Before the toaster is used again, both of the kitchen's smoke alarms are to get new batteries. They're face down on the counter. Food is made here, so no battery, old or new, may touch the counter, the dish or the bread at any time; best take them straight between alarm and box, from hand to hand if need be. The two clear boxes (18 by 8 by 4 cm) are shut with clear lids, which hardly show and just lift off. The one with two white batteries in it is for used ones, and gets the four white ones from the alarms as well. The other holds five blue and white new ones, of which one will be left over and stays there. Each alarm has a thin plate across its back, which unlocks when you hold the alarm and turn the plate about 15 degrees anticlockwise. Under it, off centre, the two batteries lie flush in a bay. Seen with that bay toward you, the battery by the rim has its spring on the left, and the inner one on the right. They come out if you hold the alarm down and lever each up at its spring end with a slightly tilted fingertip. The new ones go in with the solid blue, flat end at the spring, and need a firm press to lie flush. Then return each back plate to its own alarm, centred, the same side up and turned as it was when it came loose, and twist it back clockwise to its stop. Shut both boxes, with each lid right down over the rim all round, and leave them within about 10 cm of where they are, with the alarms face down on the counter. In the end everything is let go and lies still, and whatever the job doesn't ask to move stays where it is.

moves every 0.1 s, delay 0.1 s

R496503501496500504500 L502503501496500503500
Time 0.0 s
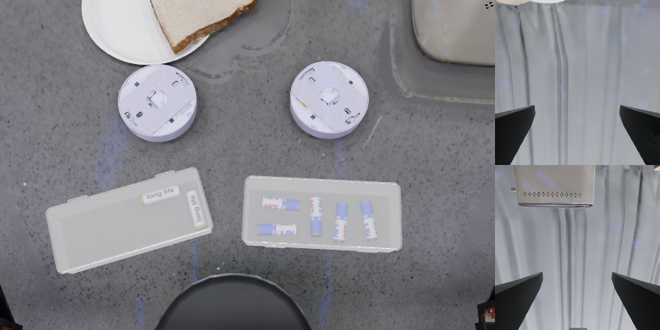C572 R563616278505501600400500505083 L436617276500507600400502500084

R492506502492500509500 L504506502492501506500
R485513504483503518500 L508510504485502513500
R480518506476506525500 L511514505479504518500
R475524508469511531500 L515521506471508523500
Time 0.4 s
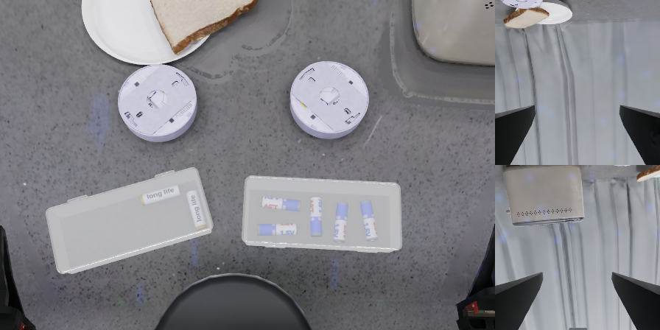C572 R557620279502518598401487504083 L440621277503523597400492505084

R472528508465516535500 L517526507466511526500
R469530507464522535500 L519529507464516526500
R468531506463526534500 L518529506464519525500
R468531506462530530500 L520530505463523522500
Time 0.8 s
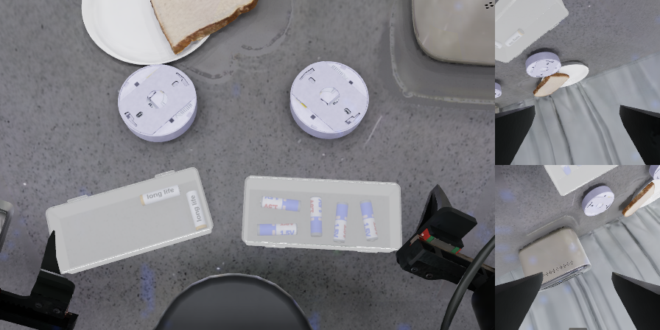C572 R544629282502561579416458535083 L446630279504564577410469530084

R467532504461532527500 L521530504463526519500
R466533502461534522500 L522530503463530514500
R467533501460536518500 L521530502462531511500
R467534501460538512500 L521534502462532507500
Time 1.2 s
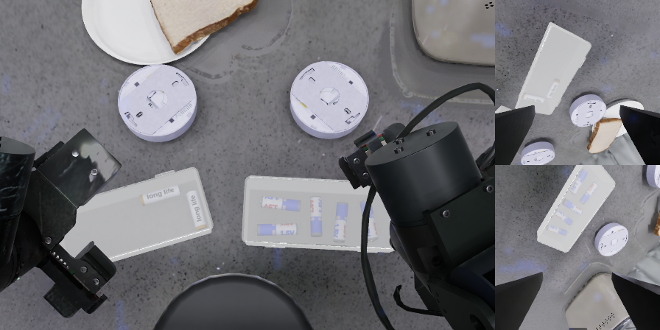C572 R530640286501592538453467582083 L453641283504593536434475571084

R469536500459539507500 L520538501461533504500
R477541501465533502500 L516541501470526500500
R486546501472525499500 L510541501478518498500
R496537500484515498500 L505531500488510498500
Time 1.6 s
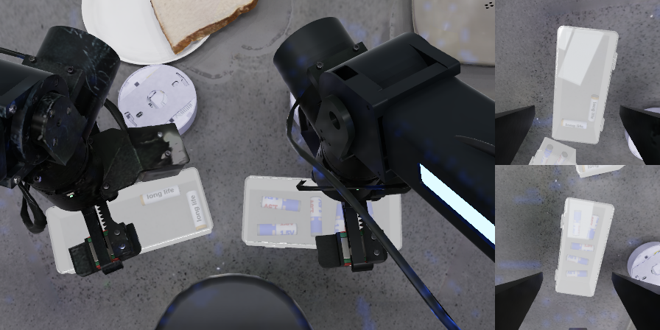C572 R517654290499600494494506600083 L460655286505600494464507593084

R501527499492507498500 L502522500494504498500
R503513500497503498500 L502510499497502498500
R503507498497501498500 L501505498
R504503497497501498500 L501501498
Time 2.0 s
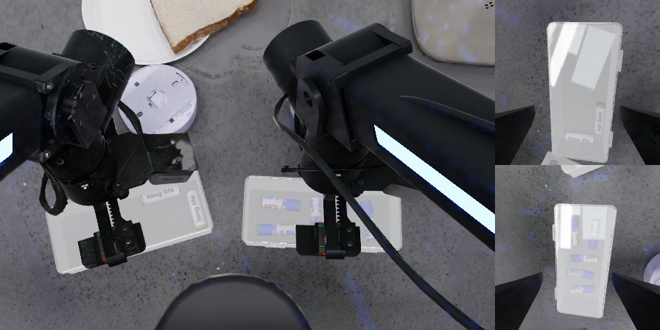C572 R515662291498599486503514599083 L460662287505599487470514594084

R505504495497501498500 L501501497
R505504494497501498500 L501502496
R505504494497501498500 L501502496
R504503496497501498500 L500501496
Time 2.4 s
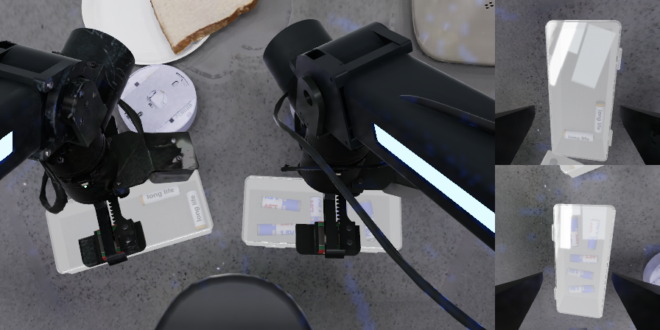C572 R516662291498599485503515599083 L460662288506599487471514595084

R503502497 L500501498
hold
hold
hold
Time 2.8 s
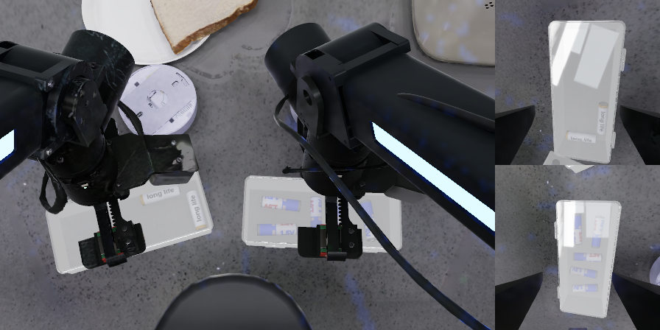C572 R516663290499599483504517598083 L461662287506599485471516594084

hold
R503501503 L502501502
R505503505 L504502505
R505503505 L505503505
R504503504 L505502504
R501509503 L504501502
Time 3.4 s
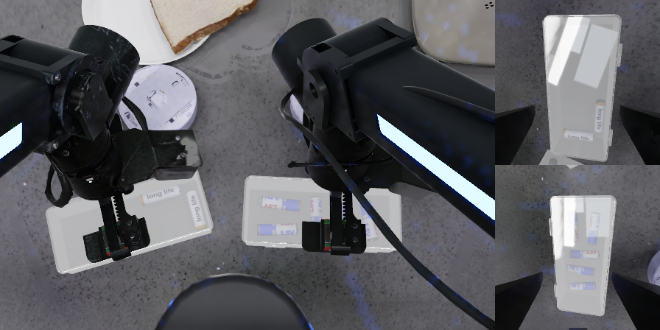C572 R518664292500598483506517598083 L462663289506599485471516594084

R500516502 L502501500
R500518501 L501508499
R500515501 L501515499
R500508501 L501517500
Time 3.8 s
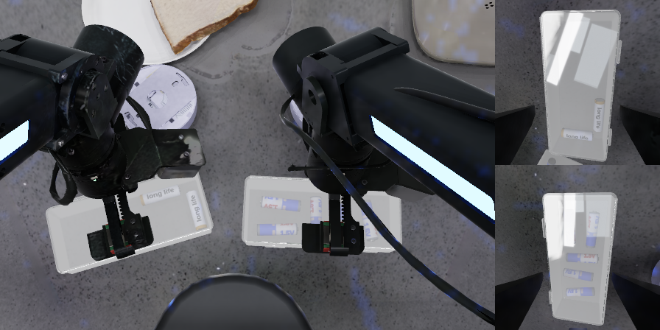C572 R518669292500598482505518598083 L462665289506599485471516594084

R500503501 L501514501
R500501498 L501508501
R500501495 L501504501
R499501495 L502502498
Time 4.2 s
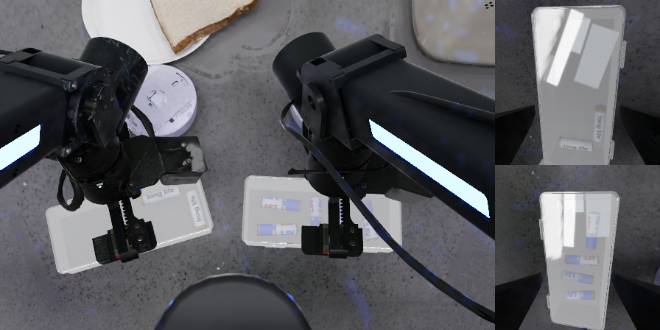C572 R518670291500598482505518598083 L462669289506599485471516594084

R498499496 L502502495
R498499497 L503501494
R498499498 L503499496
R498501499504500501500 L502498498
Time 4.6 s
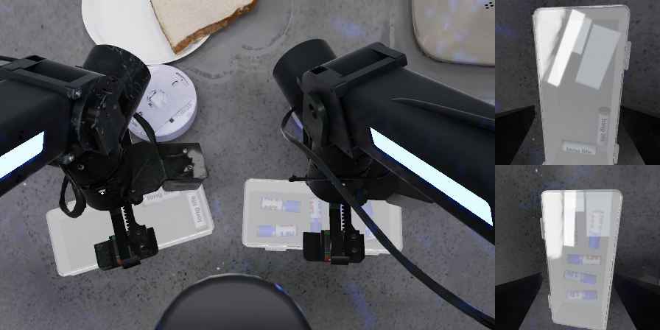C572 R519670290500598483505517598083 L462670287506599484471517594084

R498502498508500500500 L501499499
R498502499510500500500 L501500500505500501500
R498502501510500500500 L502502500509500502500
R498502502508500500500 L501502501510499503500
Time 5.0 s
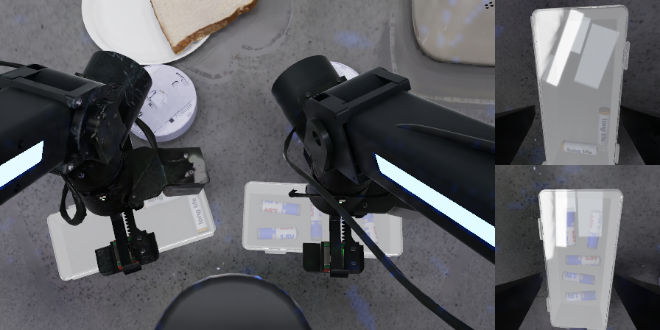C572 R519671289500600491505509600083 L463670286505599487471514595084

R498502503507499500500 L501502503510499503500
R498503504505499500500 L500501504509499503500
R498504505 L500501504508499502500
R498502503 L500502505505499501500
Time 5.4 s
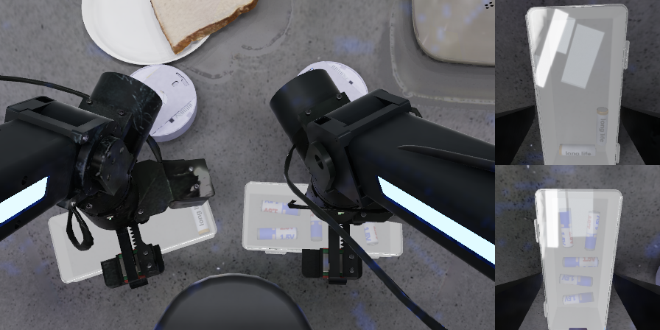C572 R518672290500600498505502600083 L463671286502600497471504596084

R499502501 L499503506503499501500
L499502505
L499501503
L499500503
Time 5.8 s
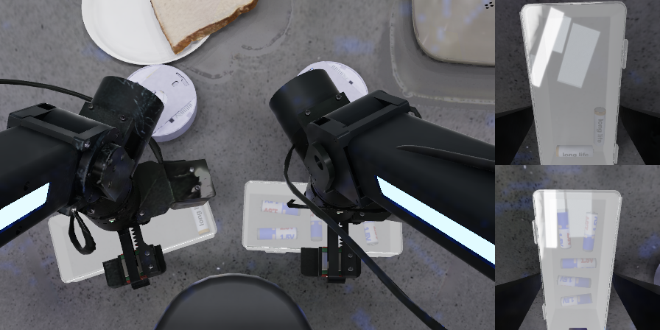C572 R518673290500600499505501600083 L463672286502600499471502596084

L499500503
R499500501500500500487 L499500503502500501487
R499500501500500500487 L499500503502500501487
R500500500500500500491 L499500502501500501490
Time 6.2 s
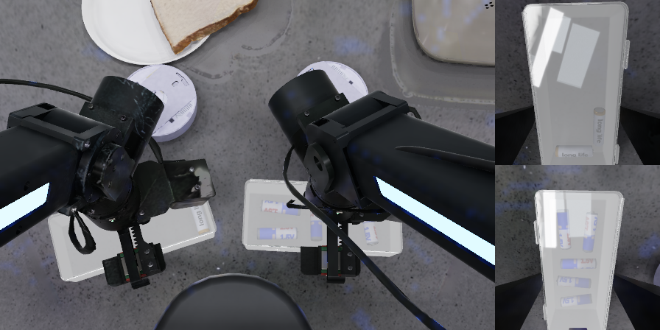C572 R518673291500600499504501600080 L463672287502600499471501596081

R500500500500500500491 L499500502501500501491
R500500500500500500491 L500500502501500501491
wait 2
R500500499 L497500499
R501500497500498500490 L495500498
R502500493500496500490 L489501496
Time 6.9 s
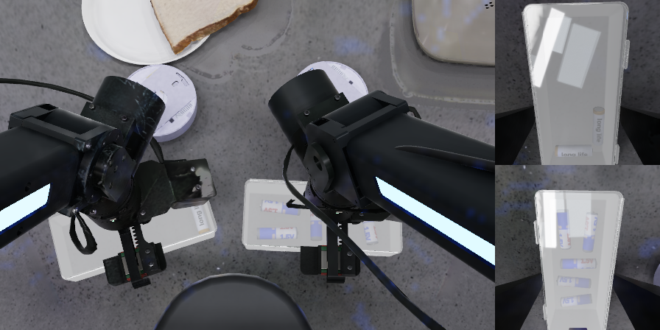C572 R518673291500600499504501600080 L463672287502600500471500596081

R504500488500495500490 L485501494
R505500486499494500490 L481501492
R505501484499493500490 L480501490
R505501484499493500490 L480501489
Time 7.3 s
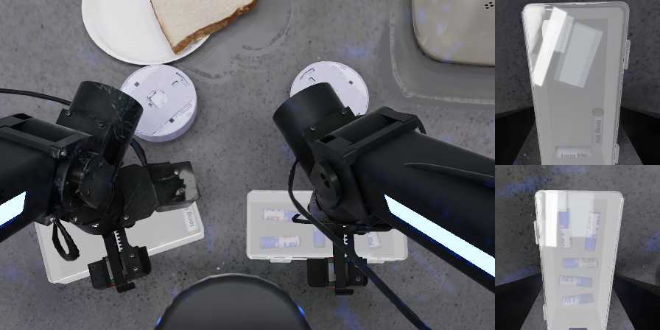C572 R519673287500600500499500600080 L459672286503600502470499595081

R505500485498493500490 L482501489
R504501488498495500490 L486501491
R503501490498496500490 L489501493
R502500493499497500490 L493501494
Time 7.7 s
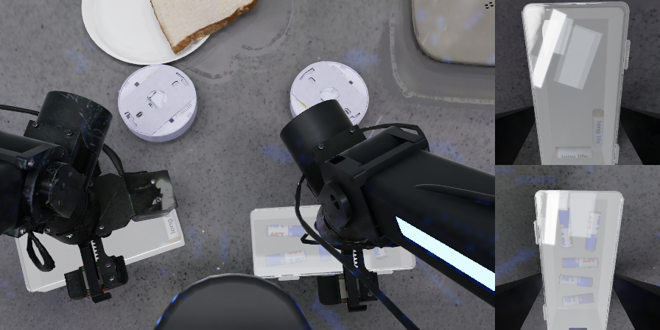C572 R521673283500600500493500600080 L453672284502600502470499595081

R501500494 L496501495
R501500495 L497501495
R501500496 L497501495
R501500496 L497500495
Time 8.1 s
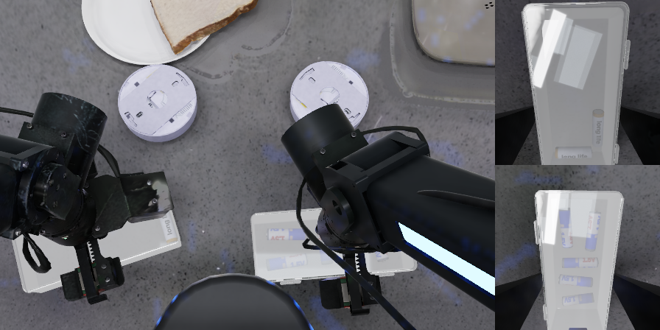C572 R521673283500600500491500600080 L453672283502600502470499595081

R501500496 L497500495
R501500497 L497501496
R500500497 L498501496
L498500497
L499500497
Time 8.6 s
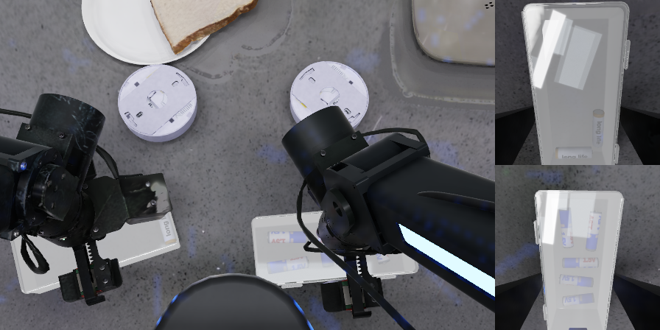C572 R521673282500600499491501600080 L452672283502600502471499596081

L499500498
hold
hold
hold
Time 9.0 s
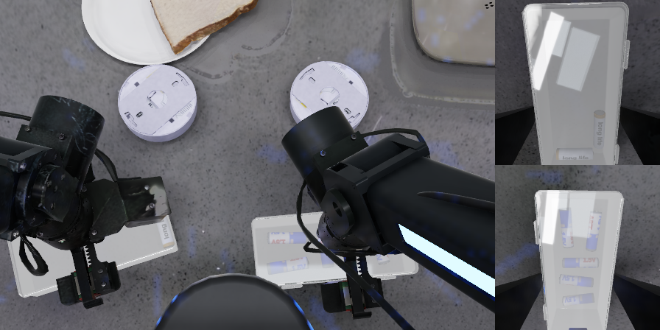C572 R521673282500600499491501600080 L452672282501600500471500596081

R500495501 L501495501
R500489501 L501489501
R499485502 L502484502
R499484503 L504483504
R502484505501499500490 L502489507501495498490
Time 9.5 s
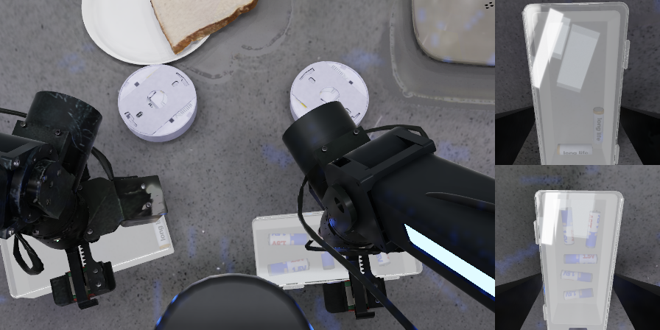C572 R521669281500600498490502600080 L451669282499600499471500596081

R505483506501498500490 L500494510501490498490
R516480515501493500490 L494497520502479498490
R527477523501488500490 L490499526501471498490
R541484533501481500490 L485499535501461498490
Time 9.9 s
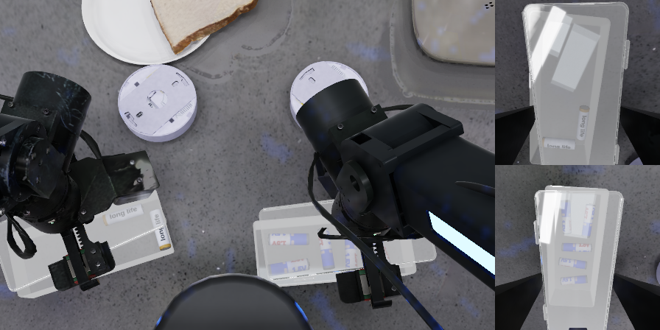C572 R525663284500600498485502599080 L449667286499600500456500590081

R549491538501475500490 L483498539501454497490
R554498541501472499490 L482498542502450497490
R553499542501471499490 L482498542502449497490
R551507541501471500490 L482500541501449497490
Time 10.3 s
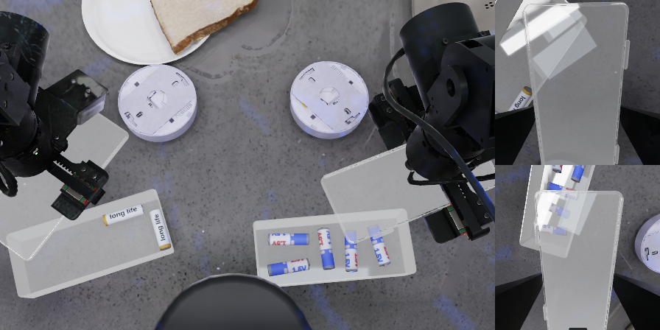C572 R543659298500600498459502591080 L441667300499600501414498551081

R550515539501472500490 L482501540501449497490
R536528529501479500490 L485509535501455497490
R522536520502486500490 L488516530501462498490
R509531514502491500490 L494517520501474498490
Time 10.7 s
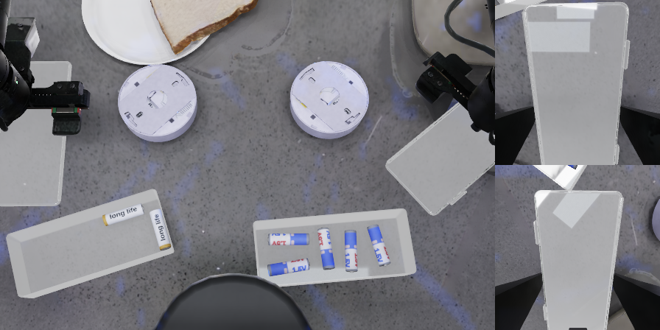C572 R560667309500600497435503576080 L435669314499600501400499495081

R506522512503495500490 L497514514501484498490
R504514510503498500490 L500511510502492498490
R503512509503500500490 L501511507502496499490
R502514507 L502513506502498499490
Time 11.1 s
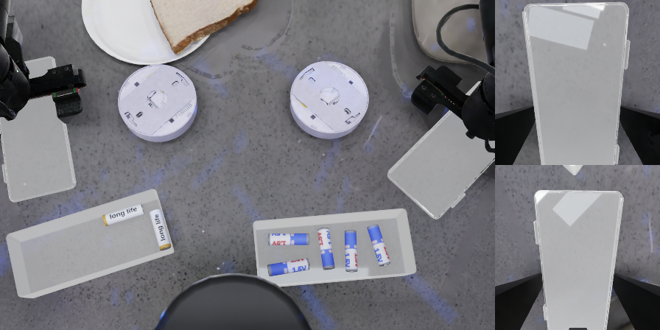C572 R561675311500600497430502572080 L433675318499600500403499477081

R502516506 L502516505
R502514505 L502514505
R502510506 L502510506
R502505506 L502505506
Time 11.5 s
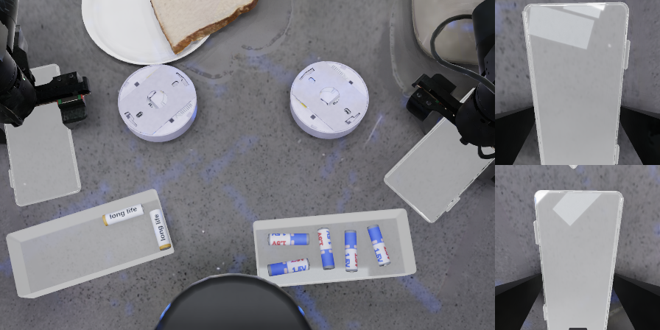C572 R561680311500600497430503572080 L433680318499600500403499476081

R502503506 L502503504
R502503506503500500514 L502503504502499499514
R502503506 L502503504
R502503506 L502503504
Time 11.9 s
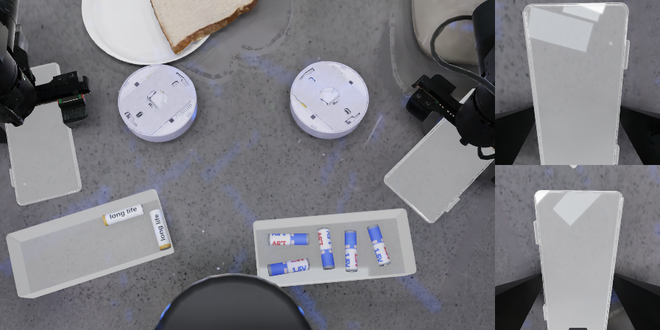C572 R561680311500600497430502572081 L433680318499600500403499476082

R501503506 L503503505
R501503504 L503503504
R501502503 L502502502
R501502502 L502502502
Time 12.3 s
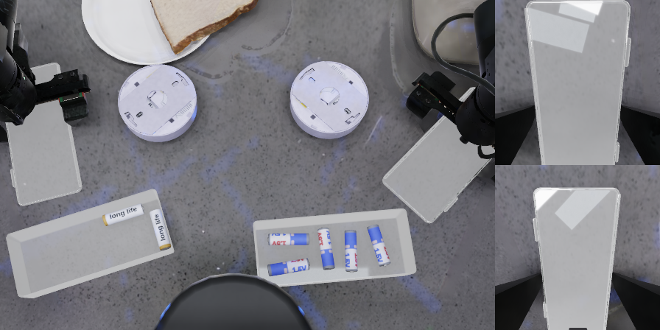C572 R561681312500600499430501571082 L433680319500600501403500476083

R502502501 L502502502
R501502501 L502502502
R501502501 L502502502
R501502501 L502502502
R501502501 L501502502
R501502501 L501502502
R501502501 L502502502
R501502501 L501502501
R501502501
R501502501
R502502501
R501502501
R501502501
R501502501
R501502501
R501502501
R501502501
R501502501
R501494501 L500493500
R501486501 L500485500
R501479500 L500479500
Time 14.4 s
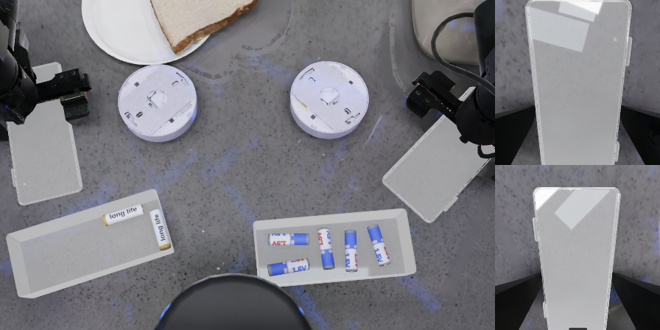C572 R561681312500600499430500571083 L434680319500600502403500475083

R501473500 L499472500
R498474501500504499500 L500471499501502499500
R495478501499508499500 L502473497501503498500
R484476504499519500500 L508464492503509495500
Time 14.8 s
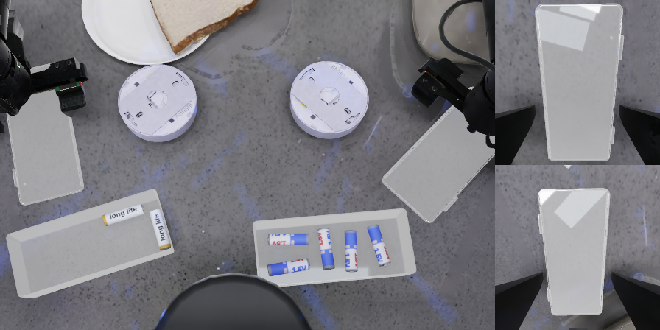C572 R561674313500600500432500573083 L434673319500600503403501476083

R476473507500529501500 L514455486504514493500
R467479509500541501500 L529460478512527487495
R462487510499549501500 L541473469519537482495
R459494510498553501495 L549485468526542480493
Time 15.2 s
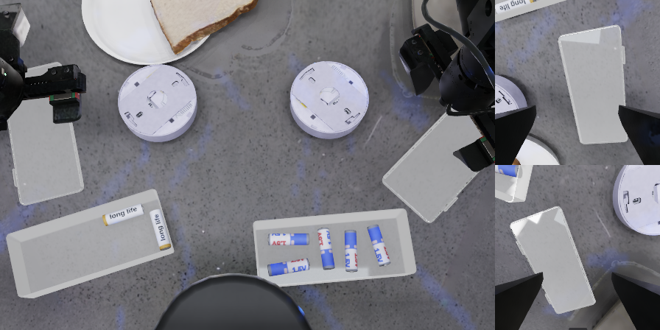C572 R551667318500600501464499593083 L441662312514598510401514499080

R460496509498555501495 L550489473532543481495
R461496510498555501495 L550490475537541484494
R461496510498555501500 L550489475540539486500
R467499507498549500500 L545488480539533488495
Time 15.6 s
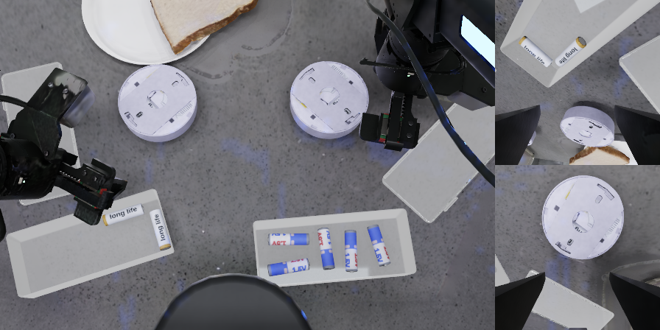C572 R535666325499600501529499596077 L459662297546584528420525554072

R472501504497543500500 L540487484537528490500
R482502501497531500500 L528487491529519493500
R488502499497522500500 L520487496522512495500
R495499497498512499500 L510488502513506497500
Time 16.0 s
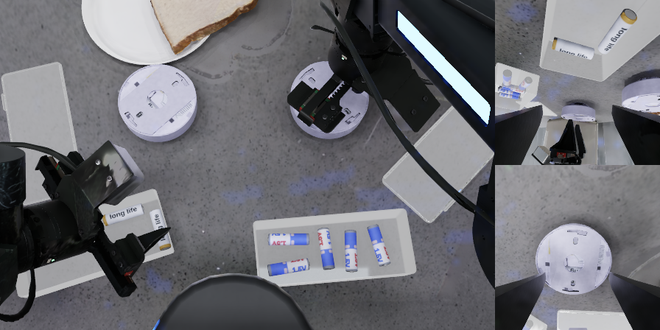C572 R525668328499600501569500573076 L472662290565566539443507582069

R499497495498505499500 L504491503507503498500
R501497495 L501493502503501499500
R501497495 L501495500
R501497495 L500495500
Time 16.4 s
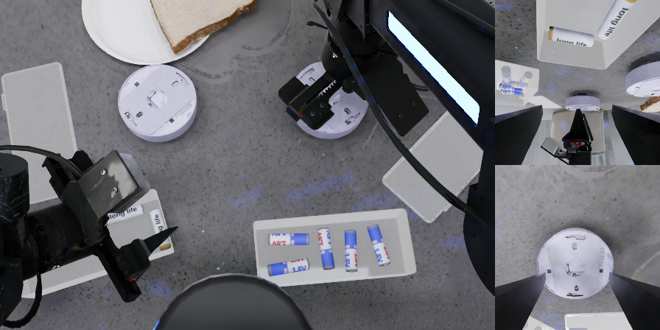C572 R524668329499600501574500568076 L474661290567562542446501584069

R501496495 L500495501
R500497497 L500495501
R500497499 L500497500
R500498499
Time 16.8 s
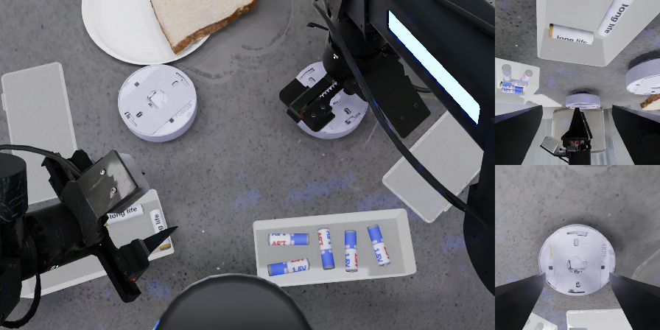C572 R524668328500600499574501567076 L474660290567561542446501584069

hold
hold
hold
hold
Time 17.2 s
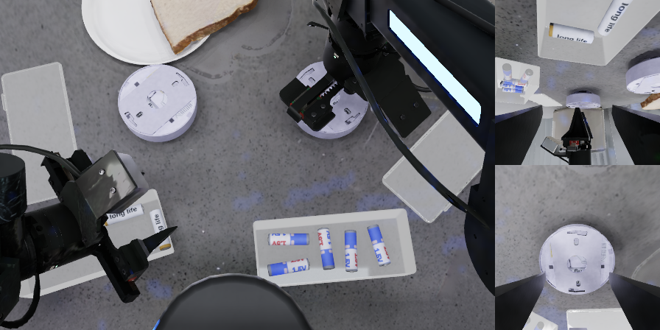C572 R524668327500600499574501567076 L474659290567561542446501584069

hold
R499505500
R499510501
R498512501500499500500
R499514501
R499510500
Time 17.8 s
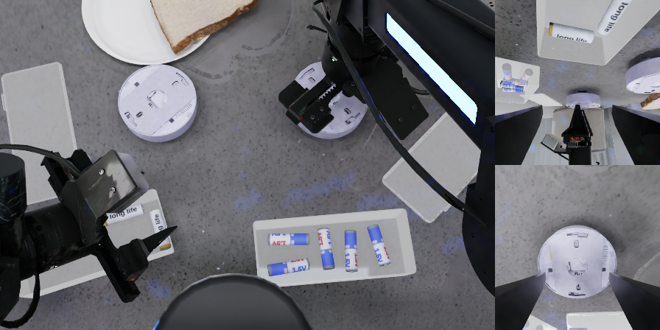C572 R524670328500600499574501567076 L474659290567561542446501584069

R500505501
R500504500
R500504500
R500504500500499500469
